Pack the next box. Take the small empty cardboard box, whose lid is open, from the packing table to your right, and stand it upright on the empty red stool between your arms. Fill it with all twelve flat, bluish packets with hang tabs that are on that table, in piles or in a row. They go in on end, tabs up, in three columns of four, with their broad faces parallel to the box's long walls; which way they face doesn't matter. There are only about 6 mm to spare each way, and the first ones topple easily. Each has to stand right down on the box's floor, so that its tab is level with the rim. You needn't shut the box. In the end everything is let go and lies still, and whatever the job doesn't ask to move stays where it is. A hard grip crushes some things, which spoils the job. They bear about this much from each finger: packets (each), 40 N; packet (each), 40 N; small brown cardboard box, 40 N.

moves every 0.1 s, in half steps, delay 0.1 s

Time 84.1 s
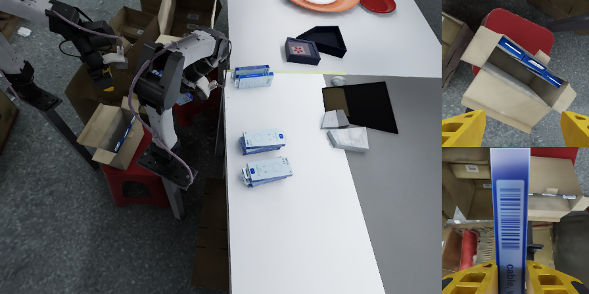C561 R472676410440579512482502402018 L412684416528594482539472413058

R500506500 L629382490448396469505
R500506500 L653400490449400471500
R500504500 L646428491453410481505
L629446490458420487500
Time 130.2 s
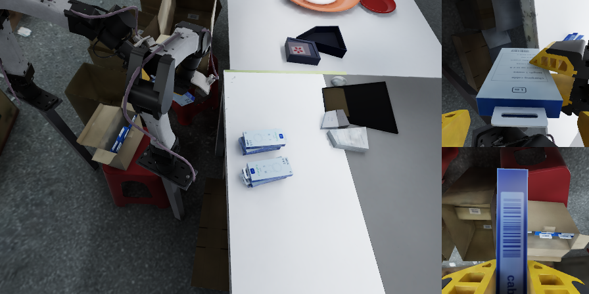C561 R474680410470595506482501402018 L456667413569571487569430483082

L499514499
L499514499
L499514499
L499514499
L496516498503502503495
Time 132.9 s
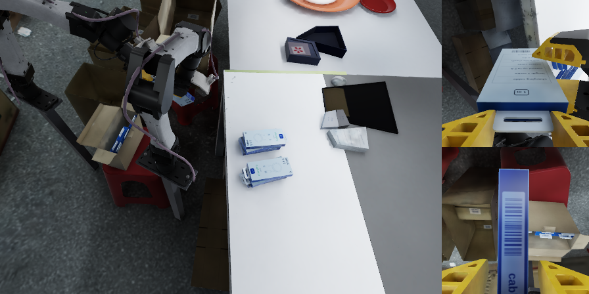C561 R474680410470595506482501402047 L456669413569571487569430481040

hold
L500496500
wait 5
R504486499 L494498500503506503500
R507474499 L489500499507514505500
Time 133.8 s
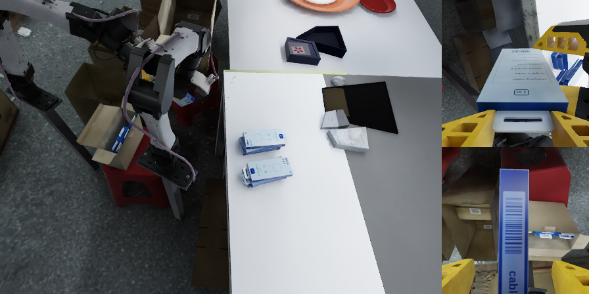C561 R474680410470595506482501402059 L456669413569571487569430481040

R541458503502496496500 L475500496514532509500
R573452506505494493500 L466496493521550511500
R620474510509488486500 L454490494529570514500
R651504508507480480500 L454478494535586512500
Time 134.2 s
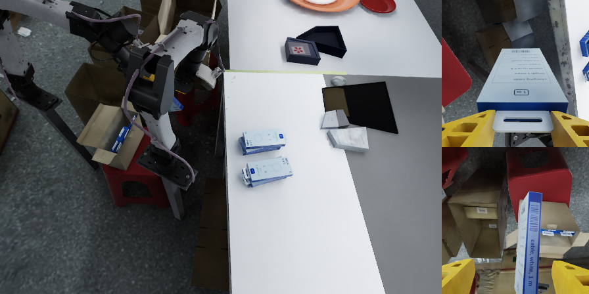C561 R481671411472595511481505402059 L447675412555582483574443465040

R667524491500474479528 L454480491538598512500
R671528477498470477528 L454490491539606513500
R666528457497468479513 L452498495539608513500
R664526445494466478500 L451500496539608513500
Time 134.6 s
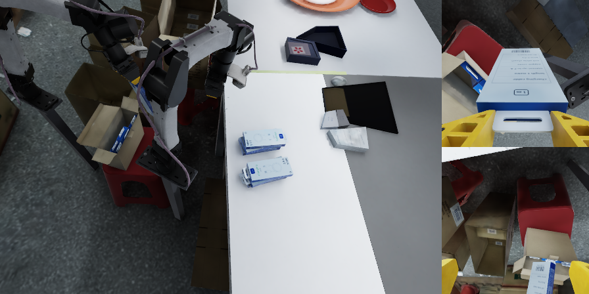C561 R509671410483598514486511402086 L434675411529593478556464425040

R658530429491466481500 L452500498540608515500
R652532418489466483500 L450502499543608515500
R642536400485468487500 L456518499540602515500
R637536392484468488500 L459530502538596514500
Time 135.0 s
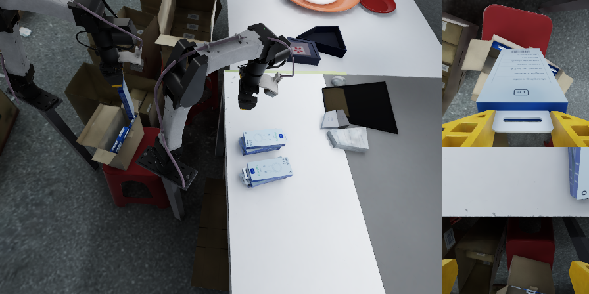C561 R535673399493599511497511401086 L422677410504599486513485402040

R617536394483470491500 L471548507529570511500
R598536397483472494500 L474568510522550510500
R569532424486476497500 L483564511514528506500
R549528447490480498500 L493548507508516503500
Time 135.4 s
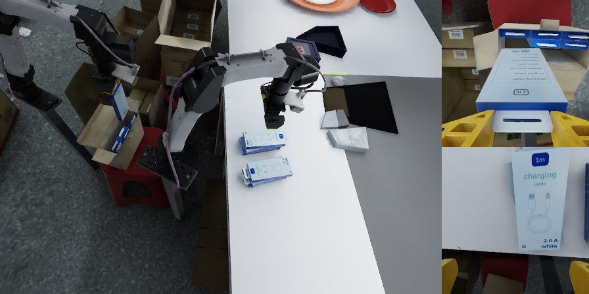C561 R554676382499600505506505400086 L416685410495600499479497402040

R527524473493484501500 L499524501506508500500
R516522488496490504500 L501512499
R510524493496494504500 L503506497
R509524495497496506500 L503504497
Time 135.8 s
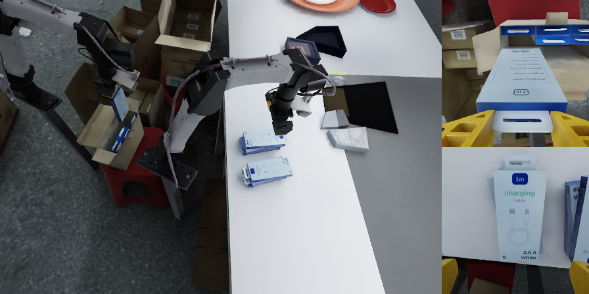C561 R558676377501600502513502401086 L415689411494600501475499403040

R506524495497498506500 L503504497
R506524495497498506500 L503504497
R504520496
R503512497
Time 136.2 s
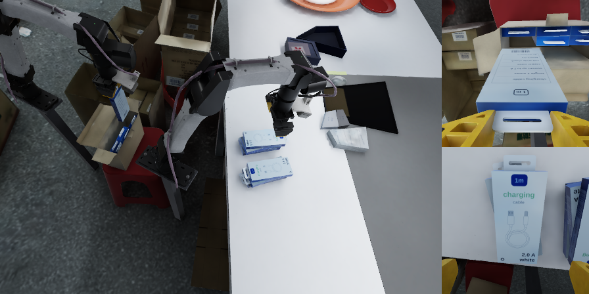C561 R558678377500600502514502401086 L416689411495600502474500404040

R501506499
hold
hold
hold
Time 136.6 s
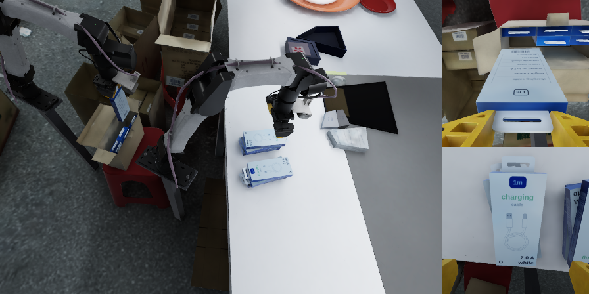C561 R559679377499600501514501401086 L416690411494600502474500404040

hold
R494512497 L500508497
R490522498 L500516497
R475550493 L497526497
R462568491 L494530500
R457570491 L494528500
